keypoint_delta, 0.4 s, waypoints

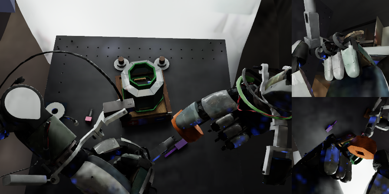R 81 505 207, -91 30 29, -38 -89 -27, 55, tips 39 111 69, 42 30 76, 23 74 2, 36 73 -13, 47 71 -29. L -6 556 149, 44 84 32, 54 3 -84, 24, tips 34 -96 76, 32 -43 79, 25 -73 17, 41 -70 5, 56 -67 -8. Camera 701, 0 89 46, 100 0 0

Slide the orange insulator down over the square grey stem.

R497509494479452489515529513t500500500 L500500500487499520514501480t500500500i500501500
